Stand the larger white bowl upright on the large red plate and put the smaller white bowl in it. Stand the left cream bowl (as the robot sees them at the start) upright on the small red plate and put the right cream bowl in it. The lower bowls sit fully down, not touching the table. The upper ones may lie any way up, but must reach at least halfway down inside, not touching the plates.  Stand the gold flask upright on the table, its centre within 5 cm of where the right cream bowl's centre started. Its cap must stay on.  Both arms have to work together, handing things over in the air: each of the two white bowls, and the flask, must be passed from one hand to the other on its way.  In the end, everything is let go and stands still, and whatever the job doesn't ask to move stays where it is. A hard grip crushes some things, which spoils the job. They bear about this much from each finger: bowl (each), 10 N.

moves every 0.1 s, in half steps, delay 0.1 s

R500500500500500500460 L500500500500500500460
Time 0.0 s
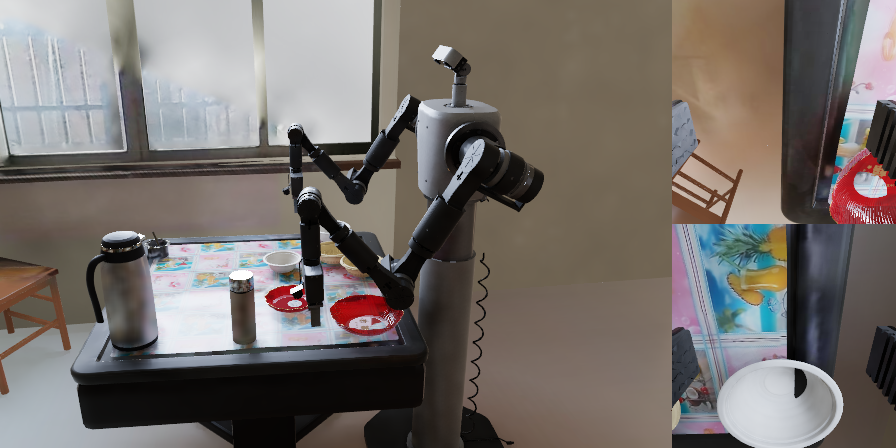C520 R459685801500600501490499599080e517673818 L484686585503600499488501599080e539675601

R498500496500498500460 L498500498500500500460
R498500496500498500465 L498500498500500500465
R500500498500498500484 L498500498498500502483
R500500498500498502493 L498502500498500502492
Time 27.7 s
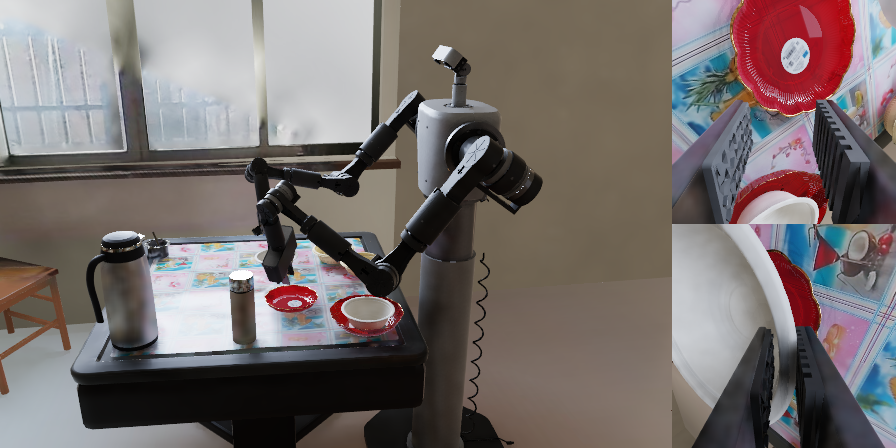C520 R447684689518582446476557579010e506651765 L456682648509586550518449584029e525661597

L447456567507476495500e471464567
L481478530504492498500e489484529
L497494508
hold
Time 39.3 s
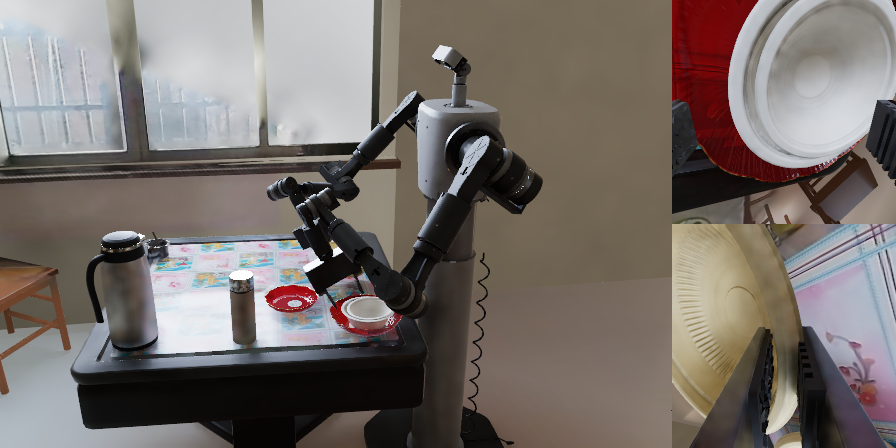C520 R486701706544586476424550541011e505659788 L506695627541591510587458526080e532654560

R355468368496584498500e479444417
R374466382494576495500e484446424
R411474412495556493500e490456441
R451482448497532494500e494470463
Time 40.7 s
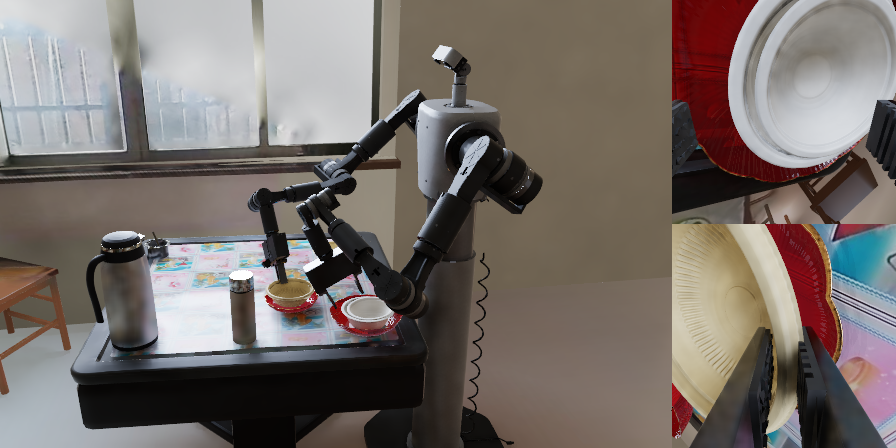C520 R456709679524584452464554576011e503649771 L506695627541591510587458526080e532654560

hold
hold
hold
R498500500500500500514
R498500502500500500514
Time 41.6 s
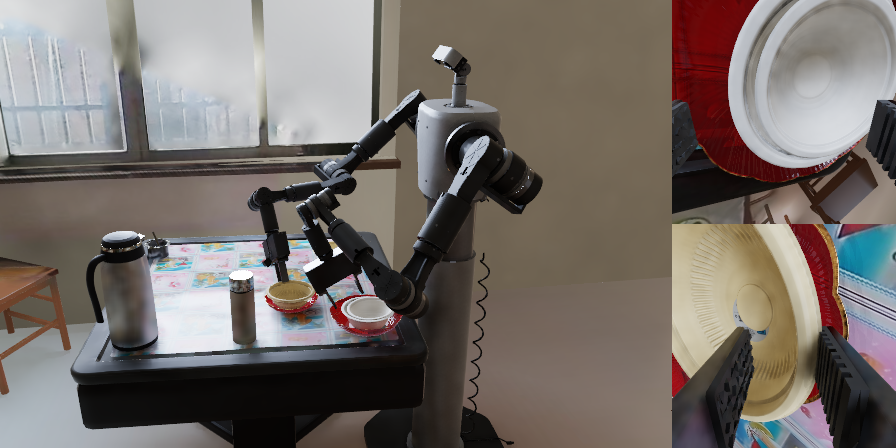C520 R455705680524584451463554575029e503649771 L506695627541591510587458526080e532654560

R493474511
R493476509
R495488506
R498498502e493494509
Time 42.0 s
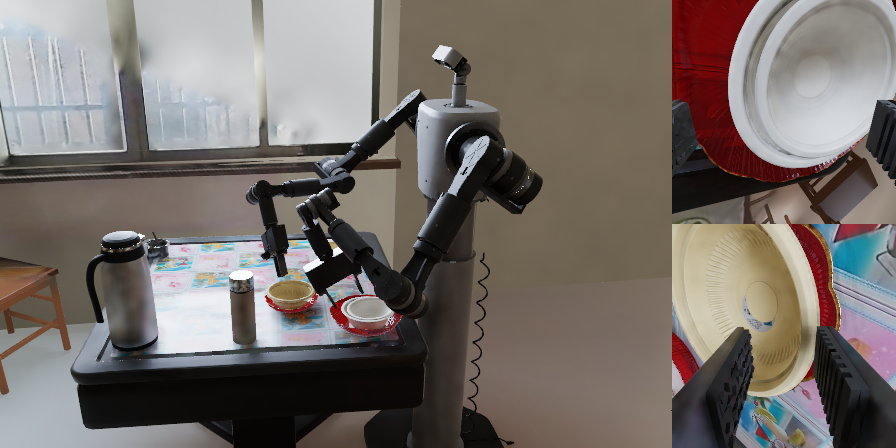C520 R455701681524584451463554575029e502648773 L506695627541591510587458526080e532654560

Re493494507
R498500504
hold
hold
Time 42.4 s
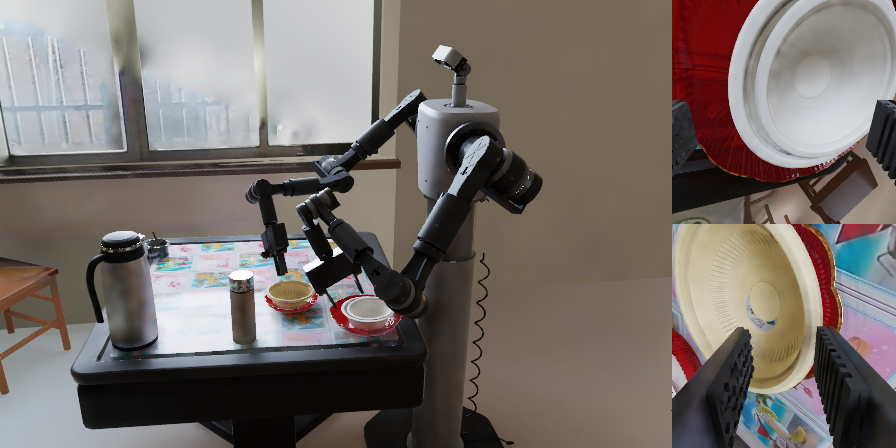C520 R455700681524584451463555575029e501648777 L506695627541591510587458526080e532654560

hold
R498502522500496500500e496504516
R498506576500484502500e492516555
R504510647501468506500e488530607
R520516707503456506500e492536650
R542516742504446504500e501530675
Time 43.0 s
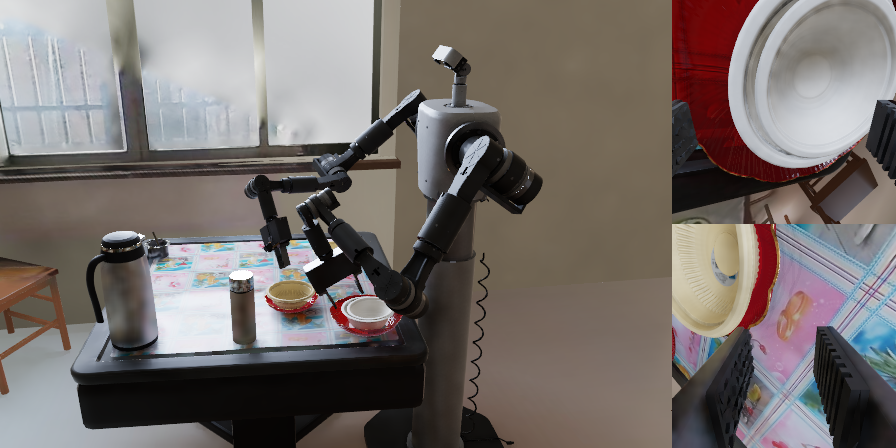C520 R457700707532584457445554564029e500651793 L506695627541591510587458526080e532654560

R564510746504444500500e513520678
R579504734506446497500e522510667
R576500689504456496500e526500636
R547500620504474496500e519496587
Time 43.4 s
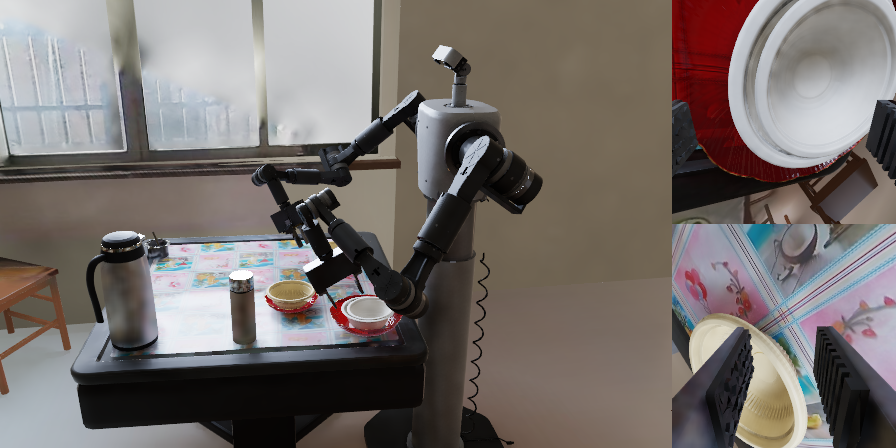C520 R473700753547584475424554537029e502655822 L506695627541591510587458526080e532654560

R521502551502490498500e508496535
R503500510
hold
hold
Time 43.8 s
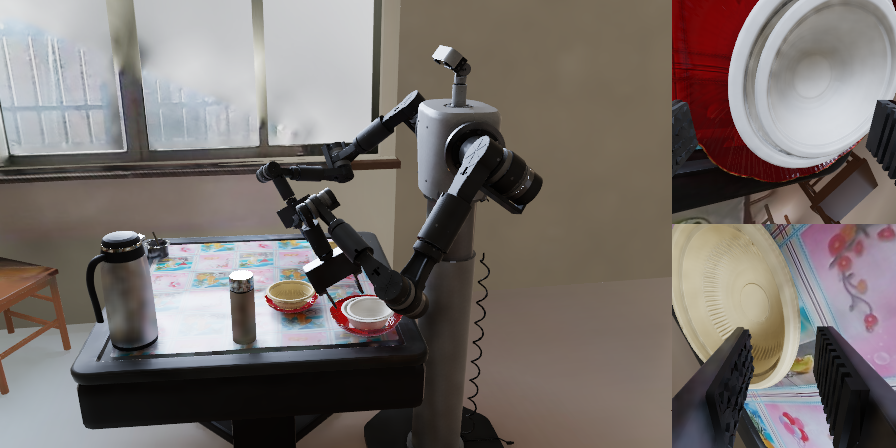C520 R475700760549584478423554535029e505655830 L506695627541591510587458526080e532654560

hold
R511520495e508512497
R526558487e523534492
R532566483e529538491
R521532492e515520494
R508508499
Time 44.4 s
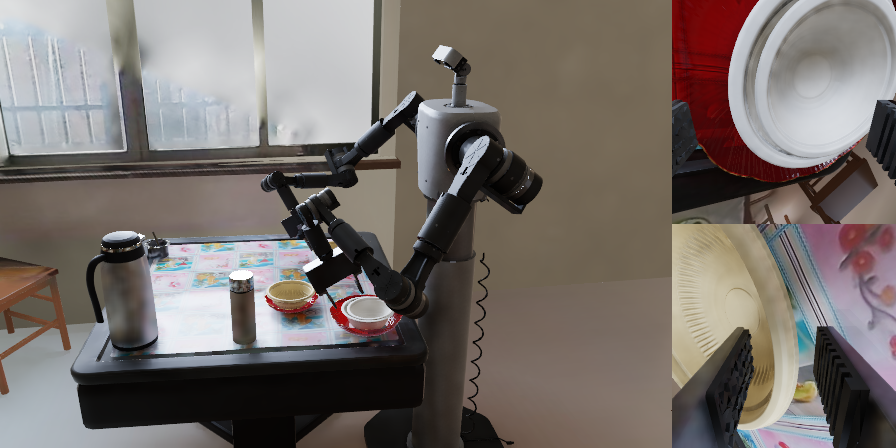C520 R480710758549584478424554535029e508659830 L506695627541591510587458526080e532654560

hold
hold
hold
R500500500500500500480
R500500500500500500480
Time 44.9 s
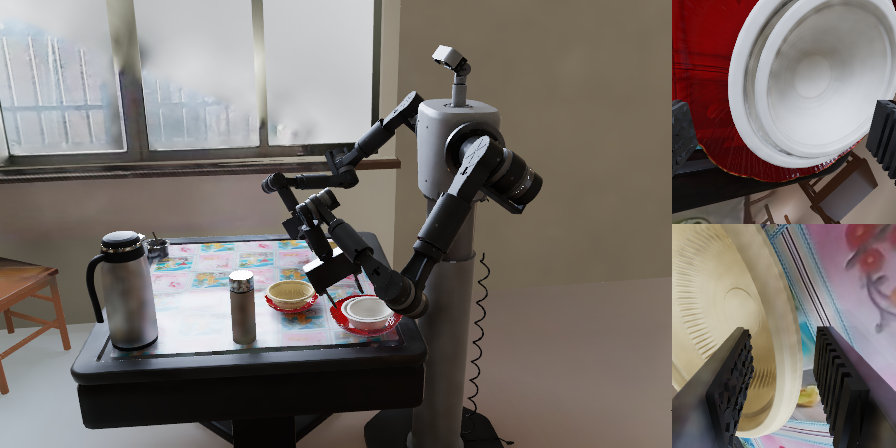C520 R480710758549584478423554535016e508660830 L506695627541591510587458526080e532654560

R500500500500500500493
hold
hold
hold
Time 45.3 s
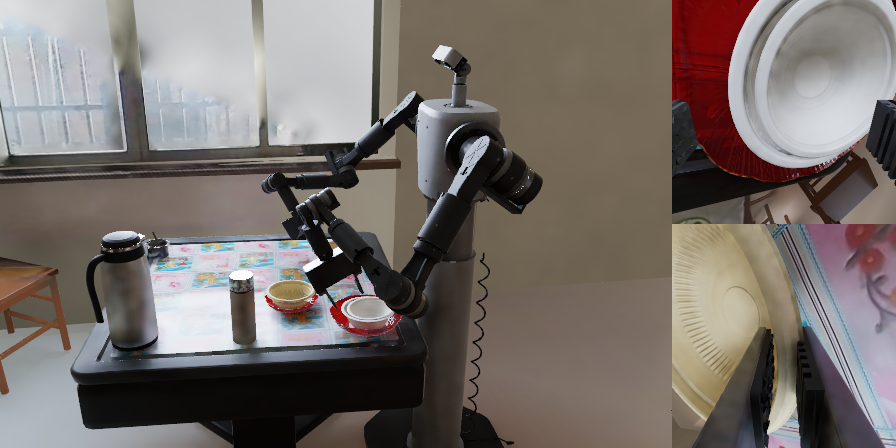C520 R480710758549584478423554535010e508660830 L506695627541591510587458526080e532654560

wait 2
R500500500500500500506
R500500500500500500506
R500500500500500500495
R500500500500500500493
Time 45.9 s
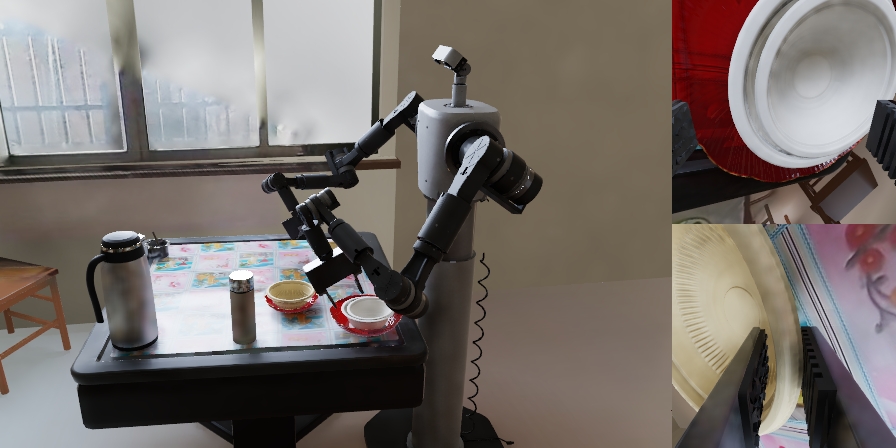C520 R480710758549584478423554535010e508660830 L506695627541591510587458526080e532654560

hold
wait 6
R494466483e485488486
R485402456e459464465
R483388450e454456461
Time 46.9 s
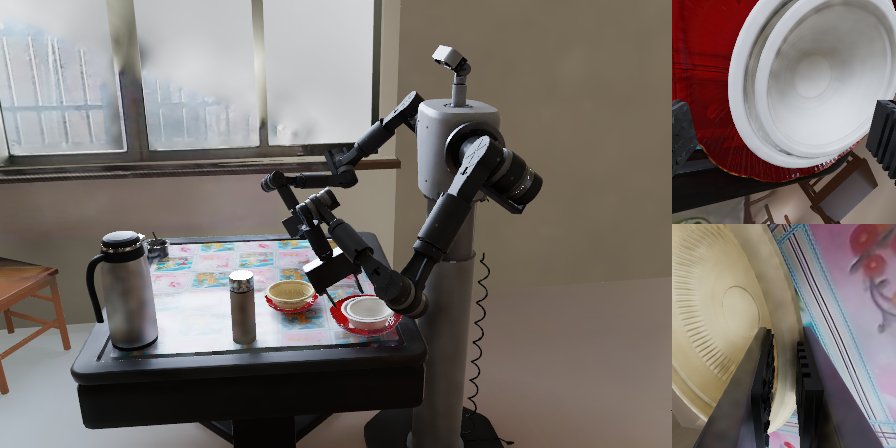C520 R480702754550584479424554536010e506658828 L506695627541591510587458526080e532654560

R489440473e476474479
R495486493
hold
hold
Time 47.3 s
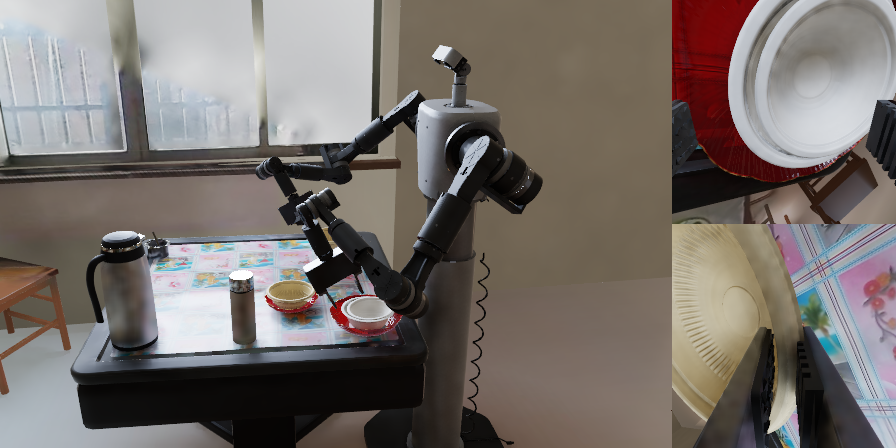C520 R478694750549584478423554534010e501653822 L506695627541591510587458526080e532654560

hold
R490500483502504502500e496498485
R464498440504518504500e485494452
R438494383505534507500e477486411
R425486339507546509500e473476374
R424474307507552511500e478464351
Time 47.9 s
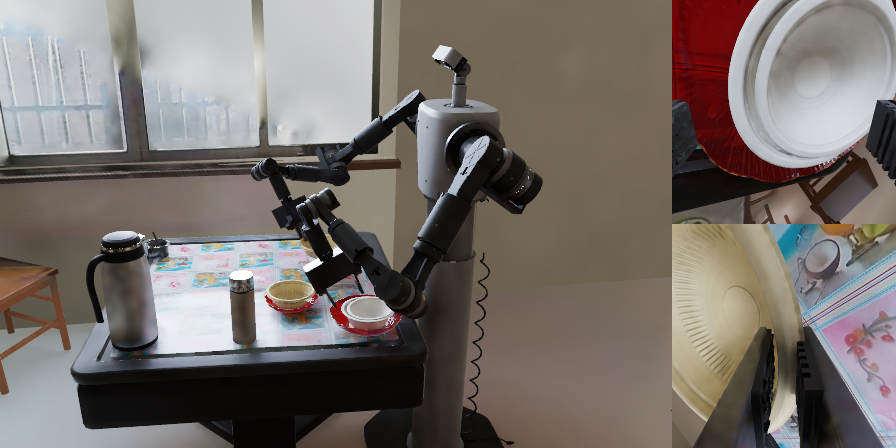C520 R466694730539588472432547556010e498650807 L506695627541591510587458526080e532654560

R438466294505550509500e485454339
R459462304505544507500e496446347
R480460327503538506500e506446366
R495464361502528504500e511454395
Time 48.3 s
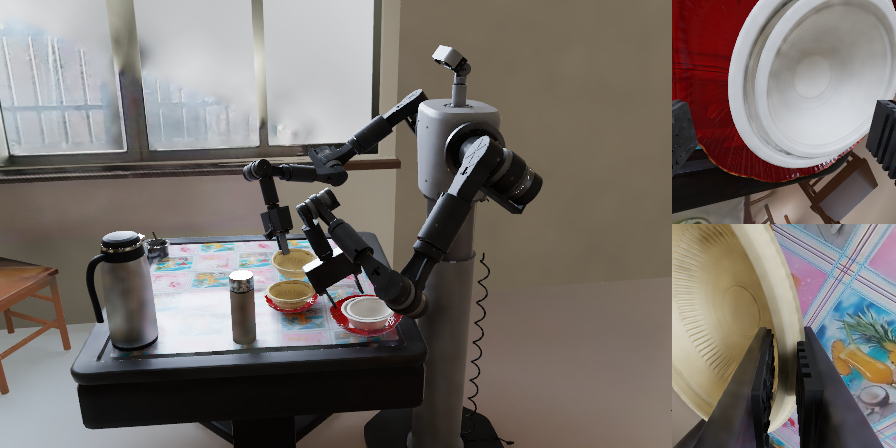C520 R454689691521592466455540580010e496642780 L506695627541591510587458526080e532654560

R505476414500514502500e511470433
R506488464e505488472
R503496490
hold
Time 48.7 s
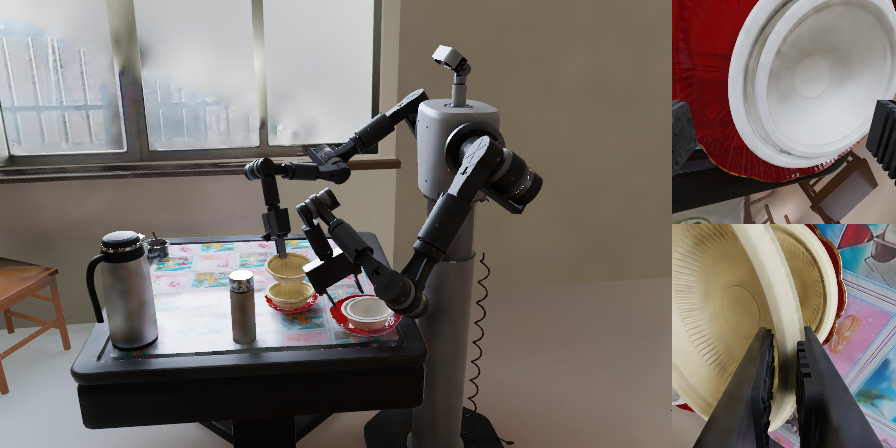C520 R455685680518592465459540582010e498638769 L506695627541591510587458526080e532654560

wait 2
R496536498e506510499
R496604498e519530494
R502622500e523536496
R510564503e512520497
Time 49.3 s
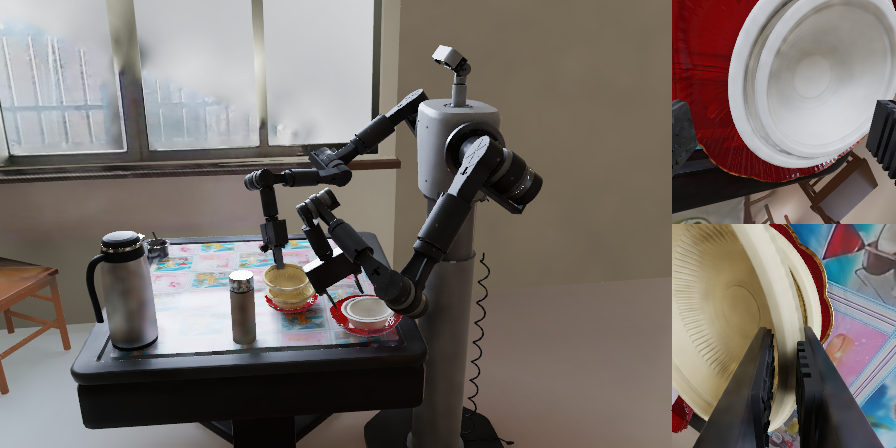C520 R453702681517592465460539583010e499640768 L506695627541591510587458526080e532654560

R506514501
hold
hold
hold
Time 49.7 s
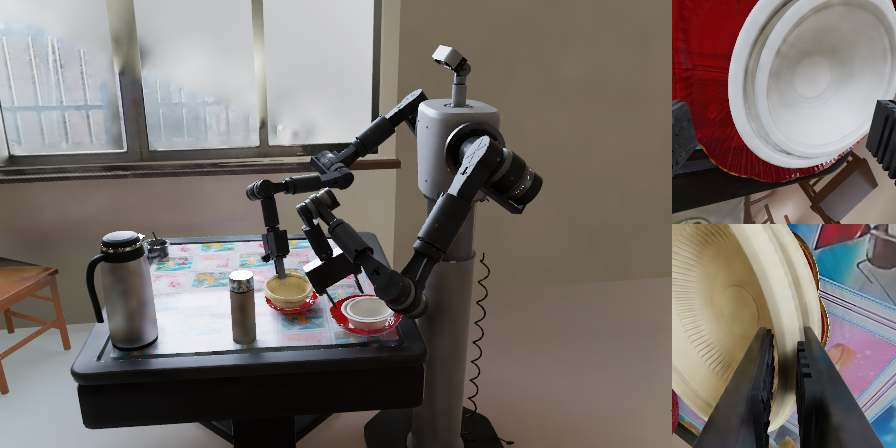C520 R454703680518592465460540583010e500642768 L506695627541591510587458526080e532654560

R500500500500500500515
R500500500500500500515
R498488504500500500540
R497476506500500500540
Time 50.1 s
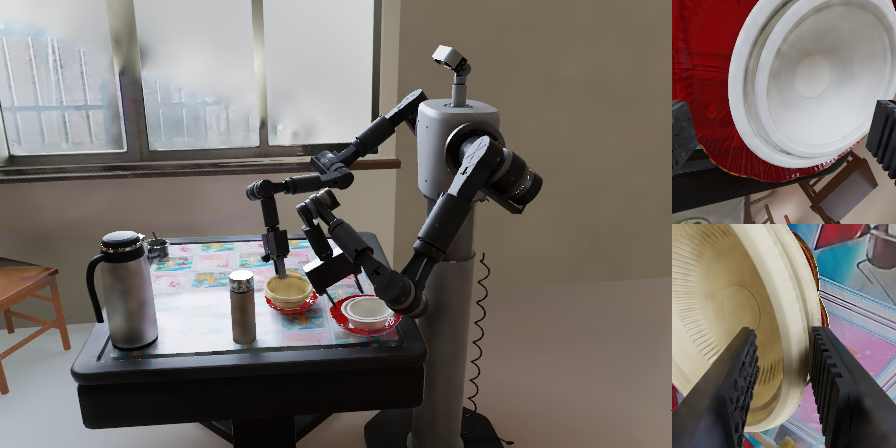C520 R454703680518592465460540583040e500642768 L506695627541591510587458526080e532654560

R495474508500500500540
R493474507500500500520
R495484506500500500505
R498494502
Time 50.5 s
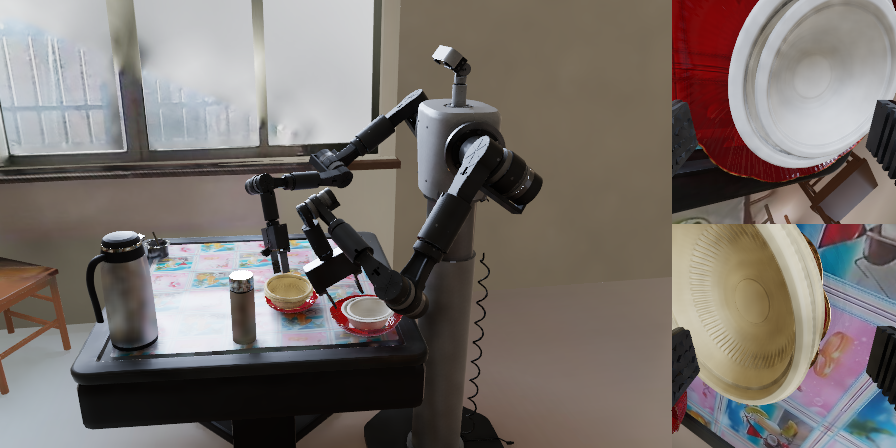C520 R454698681518592465459539582080e499641769 L506695627541591510587458526080e532654560

Re495496510
Re495496510
R498500504
hold
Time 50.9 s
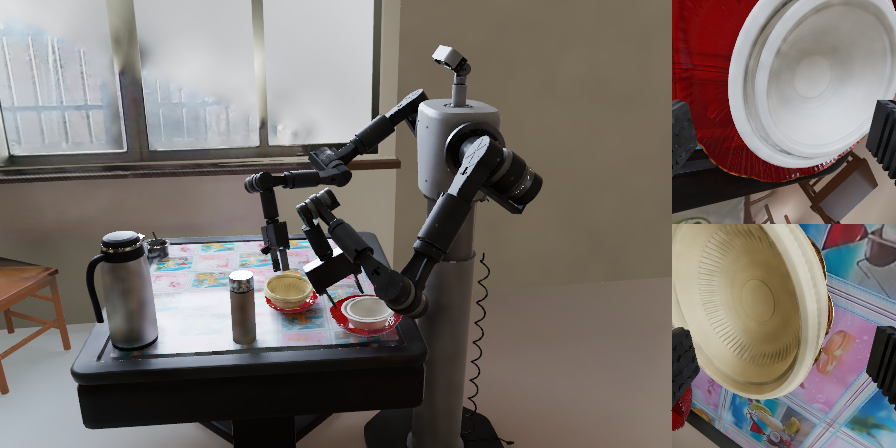C520 R454697681519592464460540582080e499640769 L506695627541591510587458526080e532654560

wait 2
L497500506504498500500e504504500
L491502523518496500500e514516500
L483502542536494502500e528530499
L472498553550490505500e542544499
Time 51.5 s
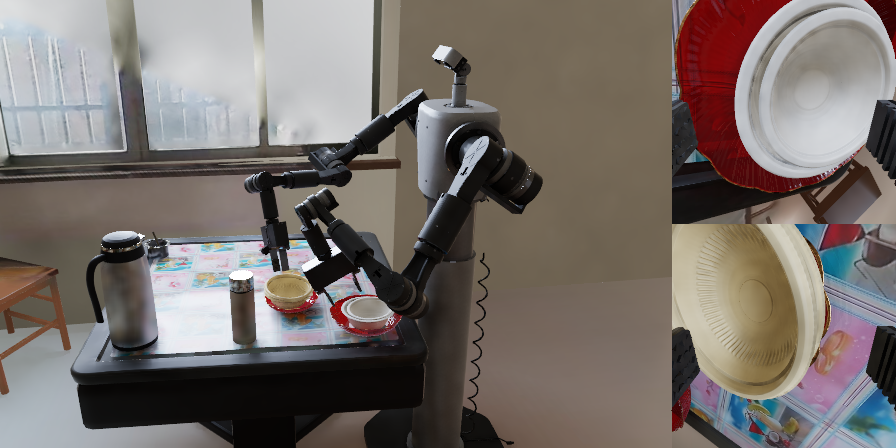C520 R454697681518592464460540582080e499640769 L504694632539589523587456522080e535658560

L458492556559486510500e556552500
L439486548565478517500e568560501
L425480526564472523500e578562502
L412476499561466529500e586560505
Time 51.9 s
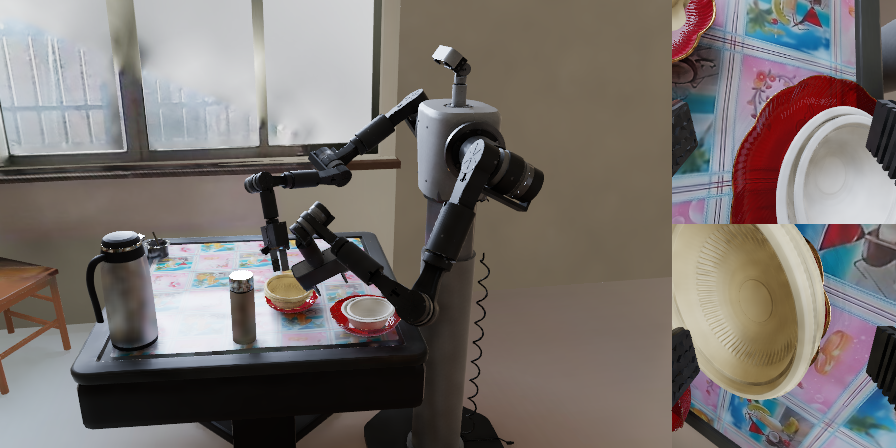C520 R454697681518592464460540582080e499640770 L490690643521571567591461513080e548668560

L401474463555458534500e590558506
L407480434544456537500e592552508
L415488410534454536500e587544509
L429494394527454531500e582536509
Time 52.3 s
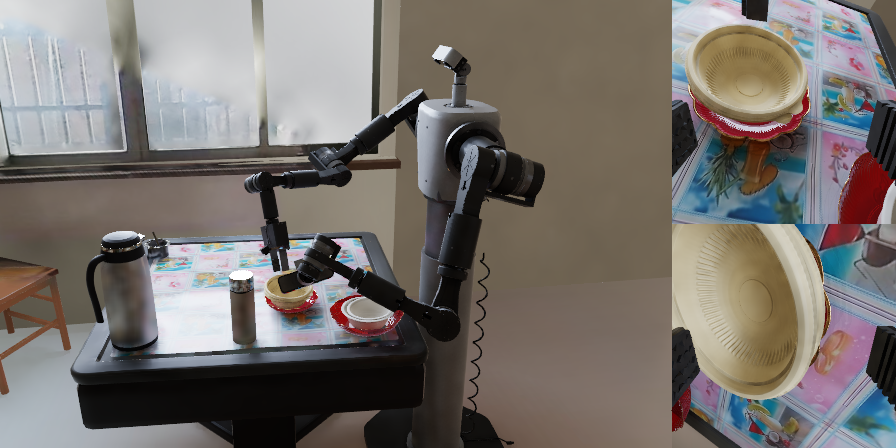C520 R454697681518592464460540582080e499640770 L469684631479543588593481531080e565678562

L449500394517460526500e569528509
L469504414508470519500e549518507
L483504448505482511500e530510505
L496504479502494502500e510504501
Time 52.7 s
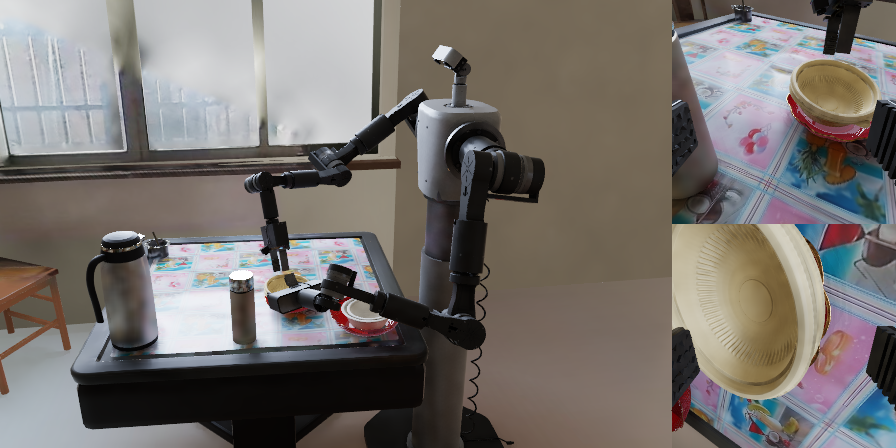C520 R454697681518592464460540582080e499640770 L461683614454530584586492550080e576683563

L500502496
hold
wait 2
L464506482501484508500e500516534
L408526442504454523500e501540601
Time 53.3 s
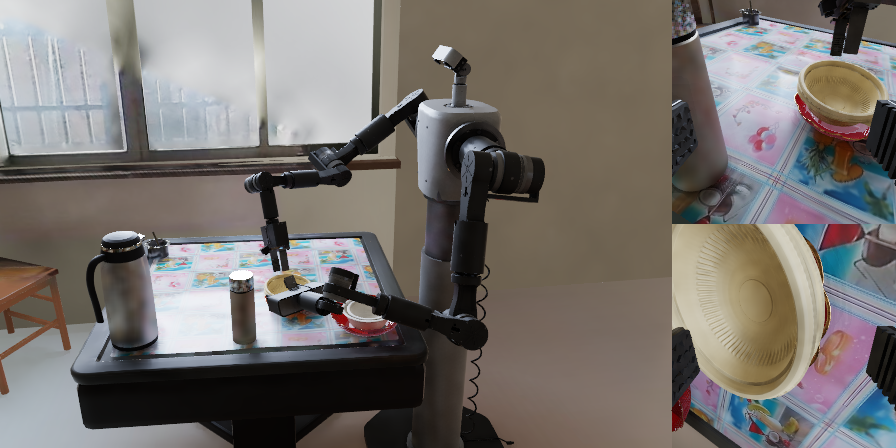C520 R454697681518592464460540582080e499640770 L457683611449528581583494555080e577685567

L408538436504450523500e501542619
L461526474505476509500e501522568
L494504499504494500500
hold
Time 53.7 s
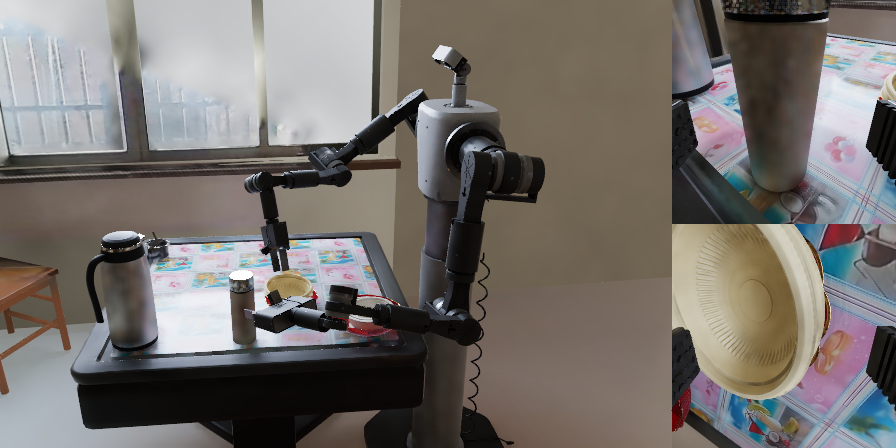C520 R454697681518592464460540582080e499640770 L446688603430521568570500572080e577690581

hold
hold
hold
L491504507
L482506516
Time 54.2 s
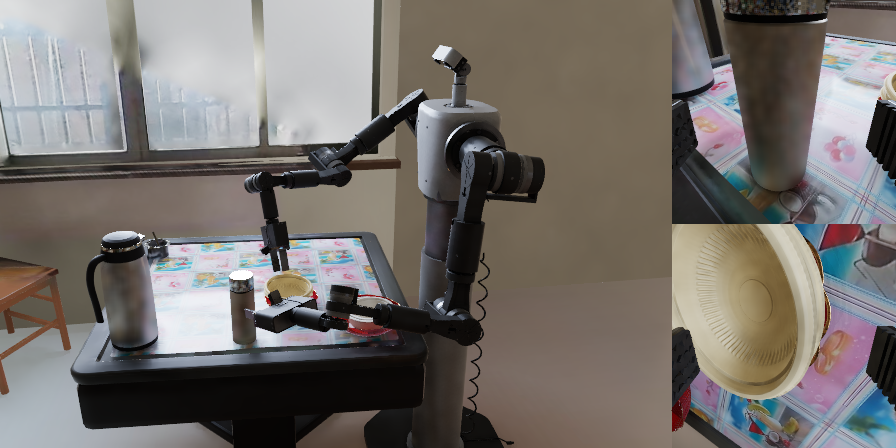C520 R454697681518592464460540582080e499640770 L446689603429521568569500572080e576690581

L478504520
L478504520
L478504520
L478504518
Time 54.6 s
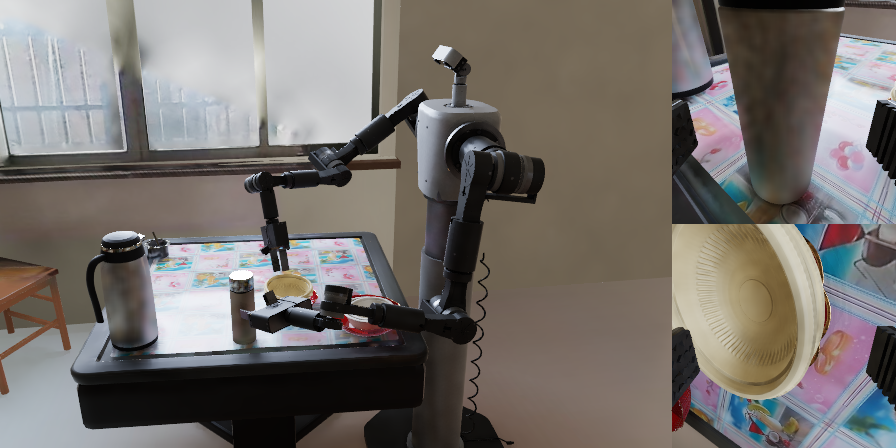C520 R454697681518592464460540582080e499640770 L441690607429521567569499572080e573689583

L478504520
L480504520
L480504520
L478504520
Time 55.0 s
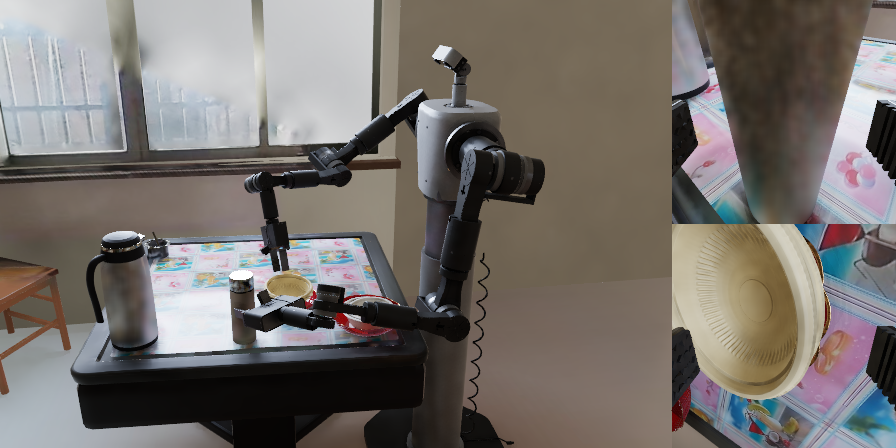C520 R454697681518592464460540582080e499640770 L437692610429521567569499572080e570689585

L478504520
L480504518
L487502511
L493500507
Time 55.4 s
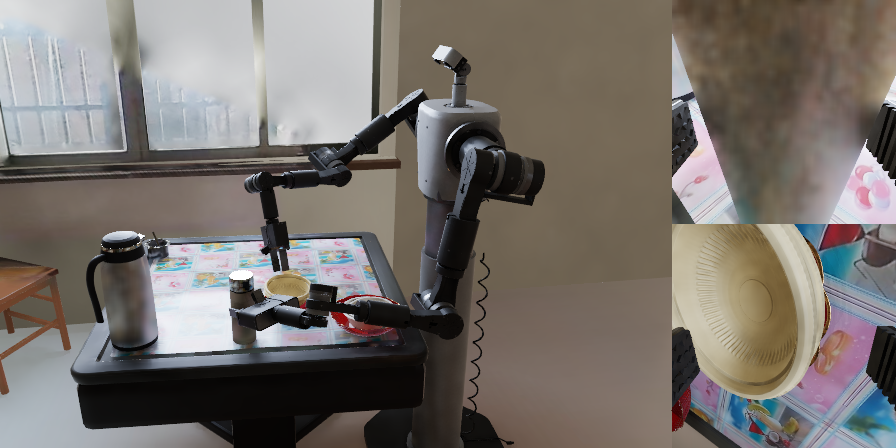C520 R454697681518592464460540582080e499640770 L433693613429521568569499572080e567688587

L495500506
L498500504500502502476
L498500502500500502476
L498500500500500500490
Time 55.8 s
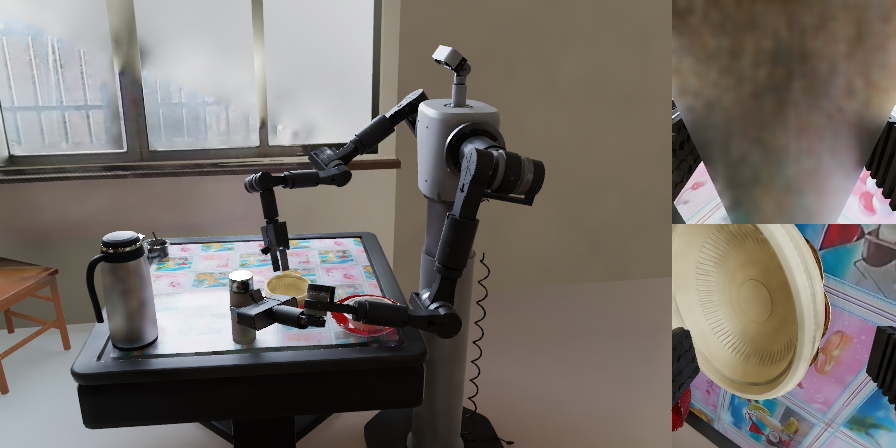C520 R454697681518592464460540582080e499640770 L432693614429521568569500572066e566688587

L500500500500500500491
L500500500500500500491
L500500502500500500491
L500488504
L501478508
L501474512
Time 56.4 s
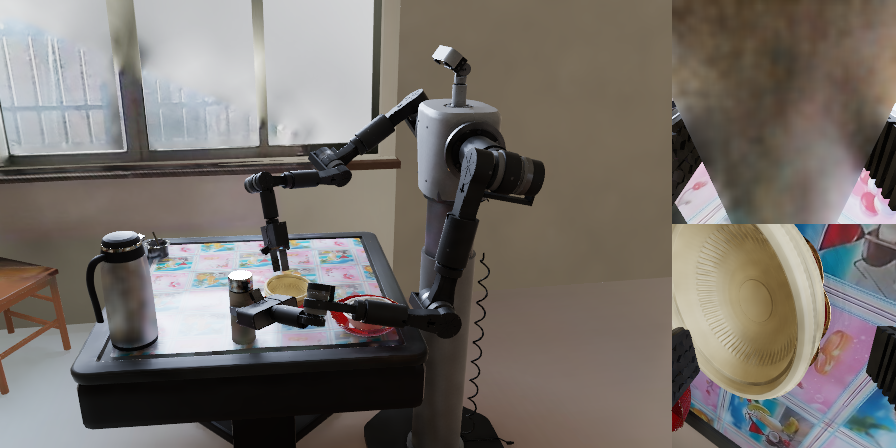C520 R454697681518592464460540582080e499640770 L432692615429522567569500572066e566688587

L501474512
L501474512
L500472514
L500472514
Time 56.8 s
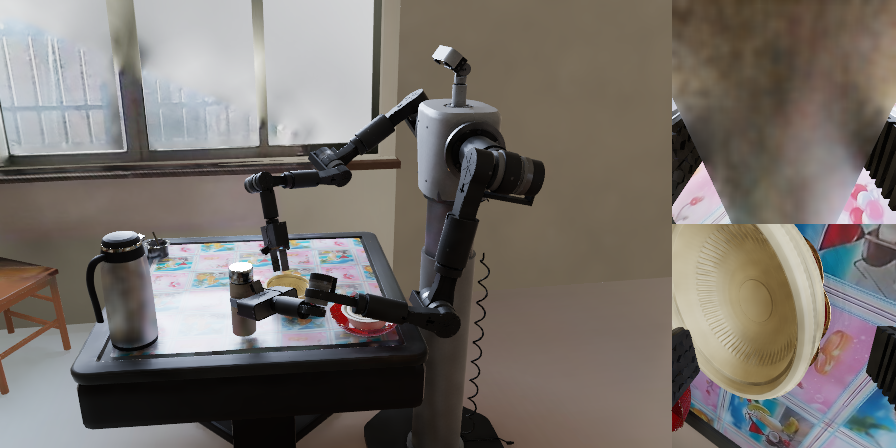C520 R454697681518592464460540582080e499640770 L432686617429522567569500572066e566688588

L501480510
L500492504
hold
hold
